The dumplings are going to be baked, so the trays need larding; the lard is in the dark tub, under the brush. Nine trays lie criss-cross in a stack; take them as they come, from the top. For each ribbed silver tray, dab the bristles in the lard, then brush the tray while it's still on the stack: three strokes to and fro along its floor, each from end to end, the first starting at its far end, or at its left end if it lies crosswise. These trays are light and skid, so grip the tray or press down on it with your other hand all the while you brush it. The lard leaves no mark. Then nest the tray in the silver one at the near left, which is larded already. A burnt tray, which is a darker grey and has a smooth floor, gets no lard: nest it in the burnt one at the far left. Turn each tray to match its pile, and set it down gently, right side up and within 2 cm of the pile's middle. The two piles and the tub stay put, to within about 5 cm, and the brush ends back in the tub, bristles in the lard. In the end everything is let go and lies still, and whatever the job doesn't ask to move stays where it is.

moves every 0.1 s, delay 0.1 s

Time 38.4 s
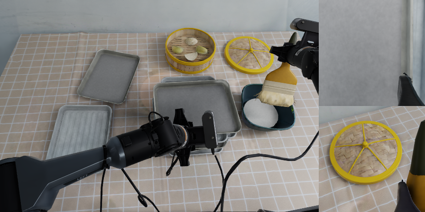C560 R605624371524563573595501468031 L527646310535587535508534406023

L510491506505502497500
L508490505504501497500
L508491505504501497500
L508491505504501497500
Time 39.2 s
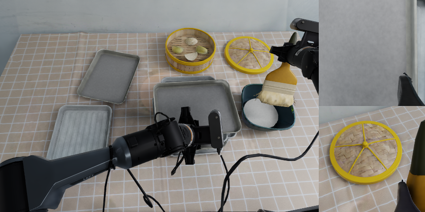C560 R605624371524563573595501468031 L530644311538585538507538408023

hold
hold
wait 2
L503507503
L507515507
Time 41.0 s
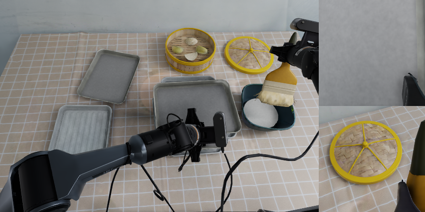C560 R605624371524563573595501468031 L536653315539584538507539408015

L499501499500500501485
L499501499500500501485
L498501499500500501493
L498502499500500500494
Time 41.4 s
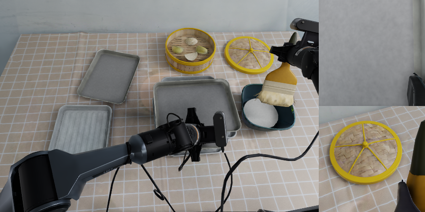C560 R605624371524563573595501468031 L536653316539584538507539408006

L498502499500500500494
L499502499500500500494
L499501499
L498501499
L498493499
L498485499
L498478499501499501495
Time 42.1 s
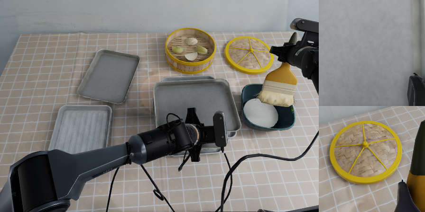C560 R605624371524563573595501468031 L536652315539584539507539408006

L499472500
L502475500
L505478499503502497495
L507480499503502496495
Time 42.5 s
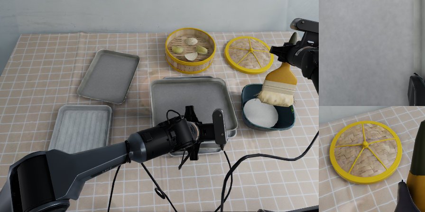C560 R605624371524563573595501468031 L533651316534586538507538408005

L508481499503502495495
L508481499503502496495
L508481499503503496495
L507484499502502496495
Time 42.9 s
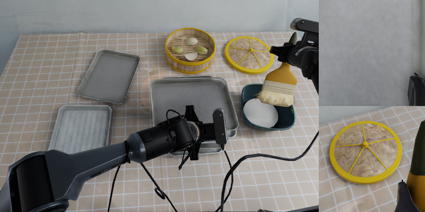C560 R605624371524563573595501468031 L534649315535585539508538408005

L504489500502501497495
L502495500
L502499500
hold
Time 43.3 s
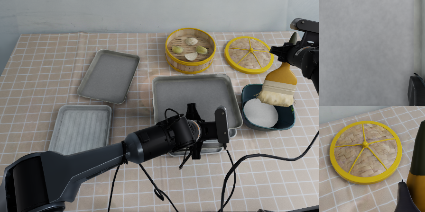C560 R605624371524563573595501468031 L535646315537584540508540409005

hold
hold
hold
hold
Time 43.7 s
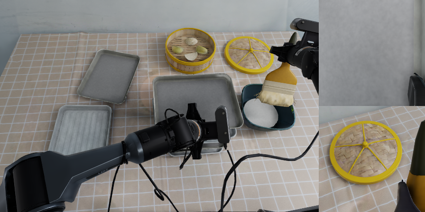C560 R605624371524563573595501468031 L535645315538584540508540409005

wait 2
L488501509
L477501517500498501495
L461502530500494501495
L450503540499490501495
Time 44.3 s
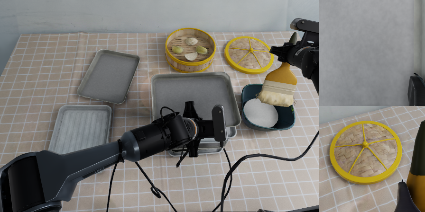C560 R605624371524563573595501468031 L532645318538583541508541409005

L450503547498479500495
L454503551498471499495
L459503553498463498495
L461503556498460500495
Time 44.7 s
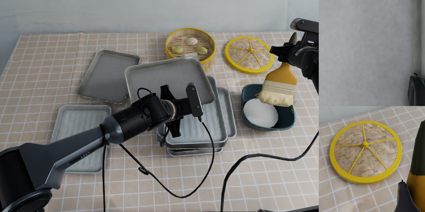C560 R605624371524563573595501468031 L517645334529583548529541413005

L461505559498458501495
L460506560497457501495
L455506562497457501495
L451506563497458501495
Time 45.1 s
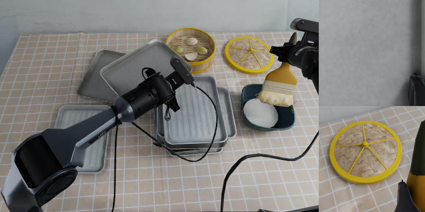C560 R605624371524563573595501468031 L507644353506583556564540434005

L445511561499462500495
L442515559501465500495
L441530552498473502495
L442543546495480503495
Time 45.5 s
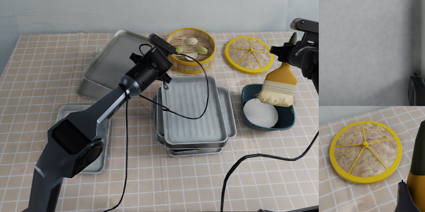C560 R605624371524563573595501468031 L492647375485582556586539466005

L450554535495487503495
L458559526495490503495
L474552516497494500495
L486545508498497499495
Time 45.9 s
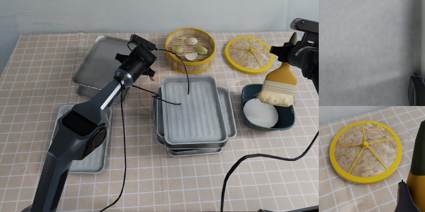C560 R605624371524563573595501468031 L477662387476583550589540478005

L492529502
L494516501
L493508500
L492506499498498502495
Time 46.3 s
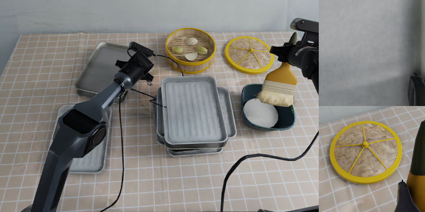C560 R605624371524563573595501468031 L476670388477584550590538478005

L492506499498498502495
L492506499498498502495
L493505499
L494503499
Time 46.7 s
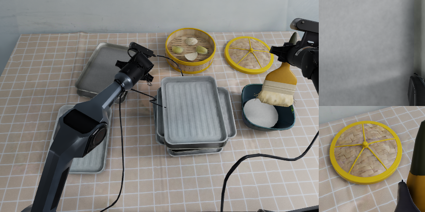C560 R605624371524563573595501468031 L476671388477584549590538478005

L495501499
L498499499
hold
hold
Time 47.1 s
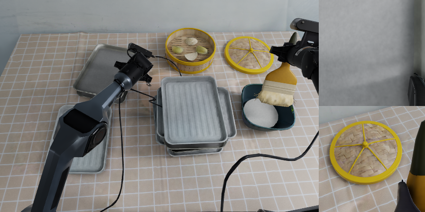C560 R605624371524563573595501468031 L474672388475584548590539478005

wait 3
L501504501
L502509501500499500495
L502511501
L501512501
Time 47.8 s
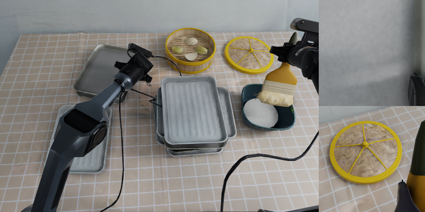C560 R605624371524563573595501468031 L474673388475584548590539479005

L501509501
L502506501
L502505501
L501505500
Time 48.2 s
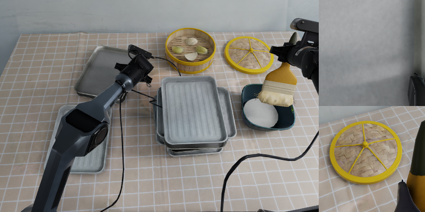C560 R605624371524563573595501468031 L474674388474584548590539481005

L500503500500501500515
L500501500500501500515
L500501500500501500511
L501502500
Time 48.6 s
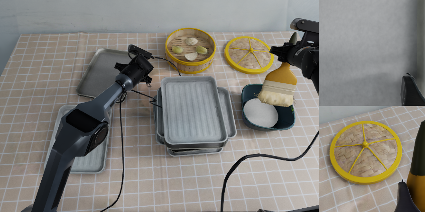C560 R605624371524563573595501468031 L474674388473584548590540481018

L504497495
L507491491
L508482488
L509475486
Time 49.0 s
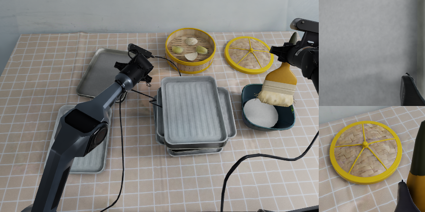C560 R605624371524563573595501468031 L474672388474583549590540481019

L508462486497500495500
L508452486496499490500
L512446480495499481505
L515445474495498474505
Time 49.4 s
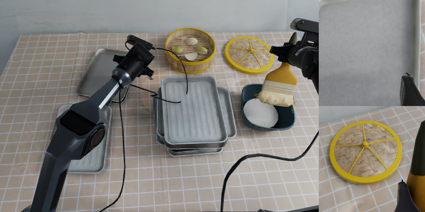C560 R605624371524563573595501468031 L476658385478585548592534481020

L519461465491496469500
L524477457487494467500
L529496447485494466500
L534506442486494465500
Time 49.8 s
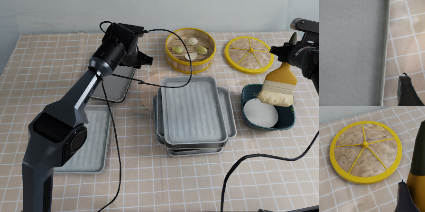C560 R605624371524563573595501468031 L481642374504591541599503486024

L538508439488494463500
L540505438489493462500
L539505438491493465500
L538507439492493468500
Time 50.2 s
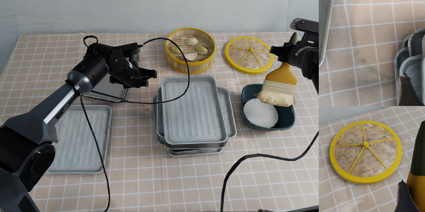C560 R605624371524563573595501468031 L491644353535589530593465495024

L533508451494495476500
L528508461496496483500
L517505478498498490500
L509503489499498494500
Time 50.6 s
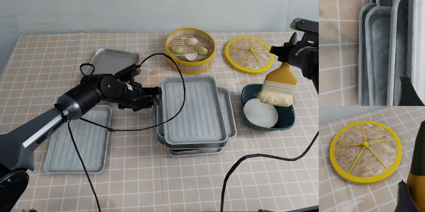C560 R605624371524563573595501468031 L500646338554580527582443503024

L505502496499499497500
L504502497
L504503496
L504503496
